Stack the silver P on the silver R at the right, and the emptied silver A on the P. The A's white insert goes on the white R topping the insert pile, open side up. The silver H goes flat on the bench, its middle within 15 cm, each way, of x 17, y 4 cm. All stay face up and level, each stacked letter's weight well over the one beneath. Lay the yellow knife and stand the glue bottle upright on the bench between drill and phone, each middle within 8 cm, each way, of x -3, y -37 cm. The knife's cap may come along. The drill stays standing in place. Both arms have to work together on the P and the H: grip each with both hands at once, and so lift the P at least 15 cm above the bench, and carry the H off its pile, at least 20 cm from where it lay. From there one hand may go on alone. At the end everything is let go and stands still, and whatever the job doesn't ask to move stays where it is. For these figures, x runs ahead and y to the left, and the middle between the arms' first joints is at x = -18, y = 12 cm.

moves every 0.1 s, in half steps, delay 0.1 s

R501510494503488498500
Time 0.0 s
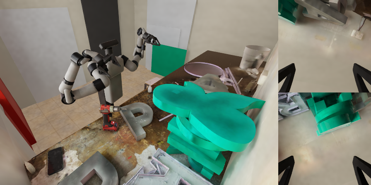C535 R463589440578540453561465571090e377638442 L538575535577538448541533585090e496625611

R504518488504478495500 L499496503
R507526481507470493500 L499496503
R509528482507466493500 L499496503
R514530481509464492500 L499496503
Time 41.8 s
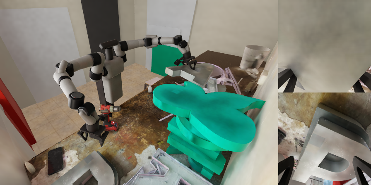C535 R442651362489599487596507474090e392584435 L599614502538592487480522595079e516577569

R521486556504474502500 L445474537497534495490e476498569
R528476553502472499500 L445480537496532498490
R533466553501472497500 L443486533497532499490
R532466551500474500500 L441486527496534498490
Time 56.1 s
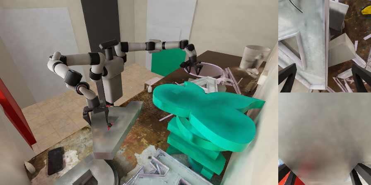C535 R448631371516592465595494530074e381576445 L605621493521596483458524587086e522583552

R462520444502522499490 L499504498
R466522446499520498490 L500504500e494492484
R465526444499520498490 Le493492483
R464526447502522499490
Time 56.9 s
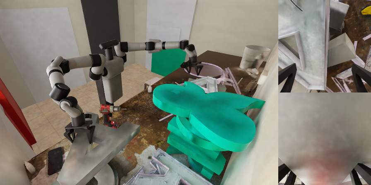C535 R432640350506592462600494501074e386580438 L605621494521596484457524587086e521582550

R468534452500520500490 L501504502
R470534455500518500490 L501504502e496494486
R473534460500516500490 Le494494484
R474534465500516500490
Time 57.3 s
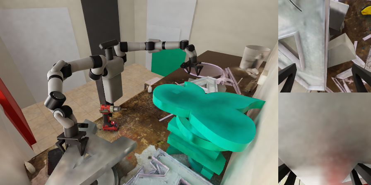C535 R425646340500592461599494487074e389585434 L605622494520597484456523587086e521582549

R478534467501514497490e506528477 L499496498
R480532467501514497490e504530478
R468544478504514502490
R462550482503514505490
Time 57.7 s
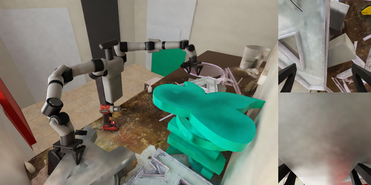C535 R422650333500592460597491479074e392590430 L605621494520597484457524587086e520581548

R472536480502512503490
R485522478500510500490 Le496496486
R485524481500510500490 Le496496486
R484532487501508502490
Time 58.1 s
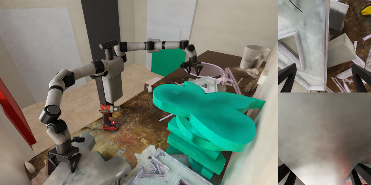C535 R417657329496592461596492472074e394594427 L605622494520597484456524587086e520581548

R490522492
R494516494
R490512492500504500490
R490514492
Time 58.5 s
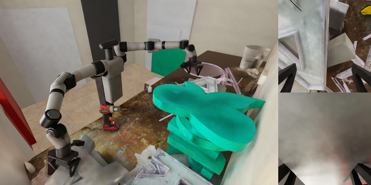C535 R416661327494592462595493469074e395597426 L605621494521597484456524587086e520581547

R495512496
R499512498500502500490
R497514499
R496516498 Le497498488
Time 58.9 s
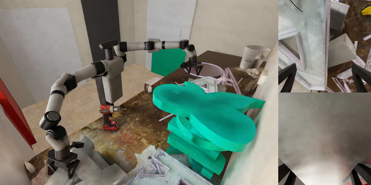C535 R415663327493592462594494468074e396599425 L605621493521597484457524587086e520580547

R496514498 Le496498486
R499506498
L498498497
hold
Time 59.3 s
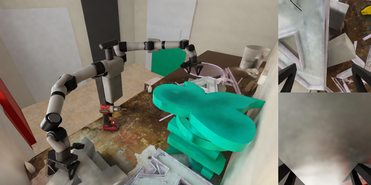C535 R415665327493592462594494468074e396600425 L605622494520597484456524587086e519580546

R496500498
R496500498
hold
hold
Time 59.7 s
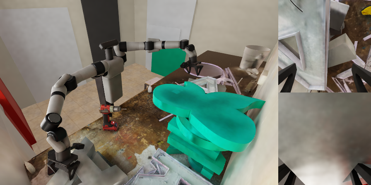C535 R415665327493592462594494468074e396600425 L605621493521597484457524587086e519580545

hold
hold
hold
hold
L500504500499500503460
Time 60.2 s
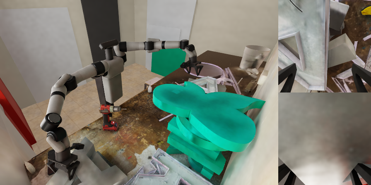C535 R414665326493592462594494467074e396600425 L605621493520597484457524587086e519580545

L500510500499500506460
L501516502501502504468
R499500498 L500524507503502505489
L499524506503500505500
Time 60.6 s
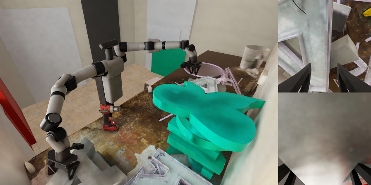C535 R414665326493592462594494467074e396600425 L605622492519596481458525587039e520581545

R502502499500502500490 L501518504503500505500
R504502502 L501518504
R501502502 L501522504
R501500502 L501522504
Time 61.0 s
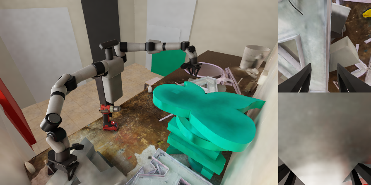C535 R414665326492592462594494467074e396600425 L606624493517597482458524587039e521582544

R500498500 L501518502
R502500499 L502516499
L503516498
R500502500 L502518499
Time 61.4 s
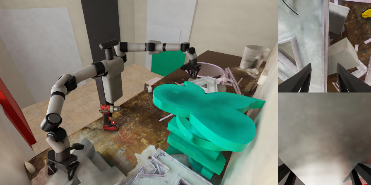C535 R414665326493592462594494467074e396600425 L606627493517597483458523588039e521583544

R498506501 L502520499
R498506501 L503516501
R497506502 L504516499
R498508501 L504518499
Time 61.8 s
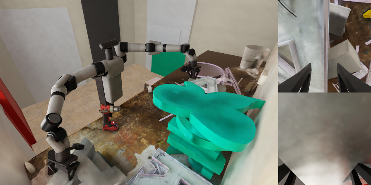C535 R414665326493592462594494467074e396600425 L606630492517597483458523588039e521584544

R497508499 L503518498
R497508499 L503516498
R497508499 L503516498
R497506499 L503516498
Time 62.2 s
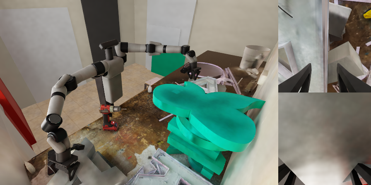C535 R414666326492592462594494467074e396600425 L606633492517597483458523588039e522585543

R499508498 L503516498
R499512498 L502514496
R500516500 L502516496
R500518500 L502510499
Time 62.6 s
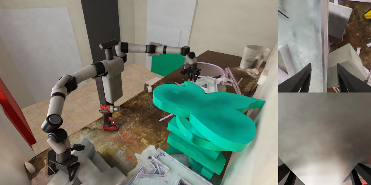C535 R414668326492592462594494466074e396601425 L607635491516597483458522588039e522587543

R500518500 L502506499
R500516500 L501502502
R500520500 L501502502
R498522501
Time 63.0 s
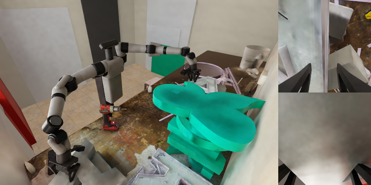C535 R414669326493592462594493466074e396601425 L607636491516597483458523588039e522587543

R500500500 L500500500
R500500500
R498506501
R498506501
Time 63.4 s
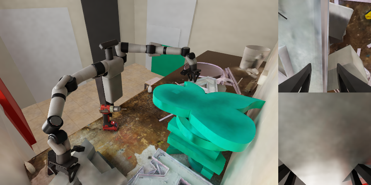C535 R414669326493592461594493466074e396601425 L607636491516597483458522588039e522587543

R498506501
R499506503500500500517 L500502500500500500461
R499506503500500500517 L500502500500500500461
R497508502501500502515 L500500500500500500476
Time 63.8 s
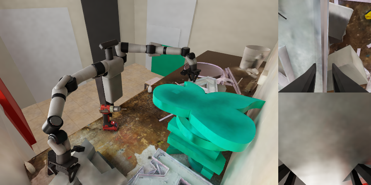C535 R414669326493592461594493466081e396601425 L607636491516597483458522588014e522587543

R499508503
R499506503
R501504502
hold
R502494503
R501484504
R501462504
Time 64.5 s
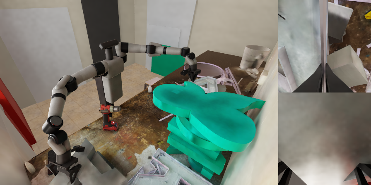C535 R414669326493592461594493466089e396601425 L607636491516597483458522588004e522587543

R501440504
R504428509502502499500 L501484502499500498496
R509430520504506495500 L499470503
R519444535509510492500 L491456508498500497496
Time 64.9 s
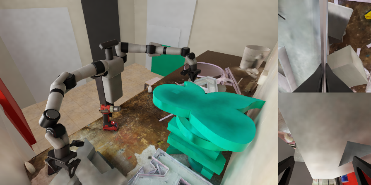C535 R416659328494593463593492465089e395596426 L607636491516597483458522588004e522586543

R523456545511512491500 L485444513497500495496
R526460550511514488500 L477442527494498492496
R526462553514516488500 L469448540496496493496
R525462551514516488500 L460458548497496495496
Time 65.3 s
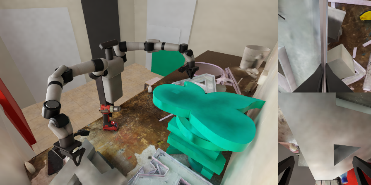C535 R422652338499596472589488457089e391588431 L601631495517597483458522588004e518580549

R528466553514514486500 L458464552495494496496
R527468554514514486500 L456470553496494498496
R527470554515516487500 L456476553496494498496
R527470554515516487500 L452478547496496498496e460478580
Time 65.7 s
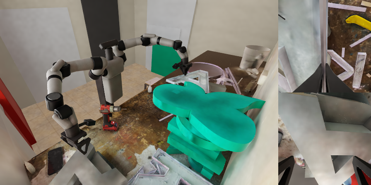C535 R429646349507598483583485446089e387583436 L592628505517597484456522587004e511572565

R528470556515514487500 L450480543e460484577
R526472557515514487500 L448484545498496497496
R528472556514512486500 L447486543499494498496
R528472556515512487500 L444486531498494497496
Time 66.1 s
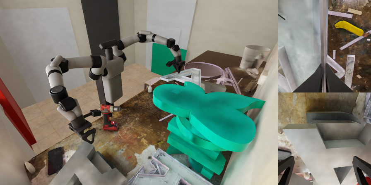C535 R436641361517598494575483436089e383578441 L580628513517597484454522586004e503569578

R526472557515512487500 L439486520
R529472558514512486500e488472529 L435486507496498498496
R526474557515512487500e490472528 L437486504
R521482553517512489500 L435490493e466502540
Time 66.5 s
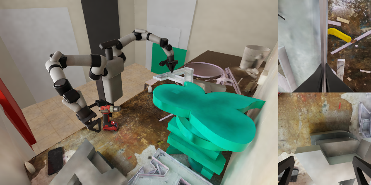C535 R444635373528596503568483429089e380574446 L567628517517597485452522585004e494567587

R521488556518512488500 L434490484497498499496e472504533
R527480559514508486500 L438494479
R530468555512508485500 L441496477
R528470553513510484500 L442496471
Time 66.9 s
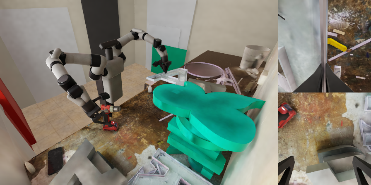C535 R449632385536592513562486423089e378572451 L553629513517597484451522584004e489567592

R530474555513508484500 L441496463
R530474555513506484500 L447496456
R530472555513506484500 L448498451
R528474553514506486500 L449498445e515494483
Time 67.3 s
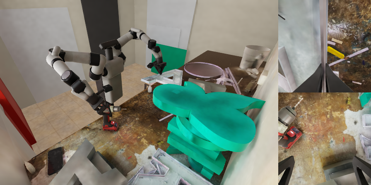C535 R456627397547586521557488419089e375570456 L542629507517597484450522583004e487565592

R526474550514506486500 L450496444e522494478
R524476547512506485500e495486525 L453500445
R522478543511504488500e495486525 L456506445
R518484538511504491500 L456500438
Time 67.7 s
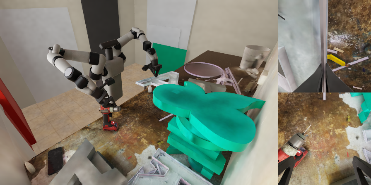C535 R462622407557577527553490416089e373569460 L532630497517597484449522583004e490563587

R518488538512504489500 L455496436501504497496
R518486538512504489500 L457498440
R517482532509504489500 L460500440e529498454
R515484529508504490500 L464500442499504498496e530502456
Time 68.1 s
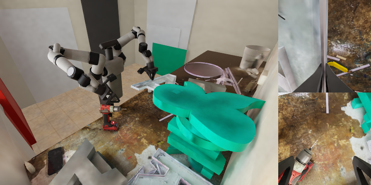C535 R466619415563570533551494414089e372568463 L523630485517597485450522584004e494561578

R515486529509504492500 L467504447
R513486527509504492500 L472504454
R512488525509504492500 L472496451
R510490522507504493500 L479494454
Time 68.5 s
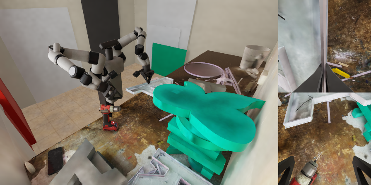C535 R469617421568564536549497413089e370568465 L516632476516598485451521585004e498560569

R510488522507502493500 L481496457497502499496
R509490520508502494500 L482496459
R509490518507504496500 L483496461
R507492514505504497500 L485496464
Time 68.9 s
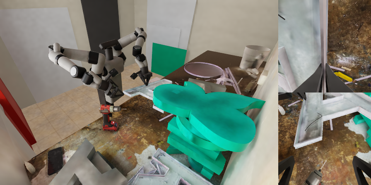C535 R471615426571558539548500412089e370568466 L512632469516597485452521585004e500560561

R505494511502502496500 L485494464e513508469
R502498503 L488494467e514508471
L488496472499504498496
L494498484
